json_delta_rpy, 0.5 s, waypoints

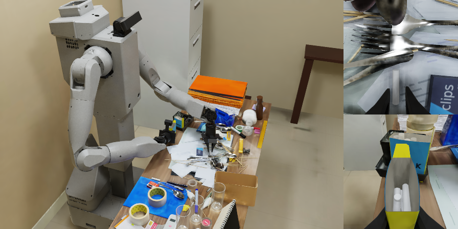R 320 114 39, 0 96 -29, 100 0 0, 25. L 584 37 32, 12 -31 -94, -94 -35 0, 19. Camera 890 -1451 1310, -28 78 -56, 94 34 0

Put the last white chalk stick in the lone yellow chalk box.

{"right": {"position": {"x": 0.1, "y": 0.0, "z": 0.0}, "rotation": {"roll": 0.0, "pitch": 0.0, "yaw": -0.1}, "grip": 0.25}, "left": {"position": {"x": 3.6, "y": 0.8, "z": -12.8}, "rotation": {"roll": -0.3, "pitch": -0.1, "yaw": 0.2}, "grip": 0.20}}
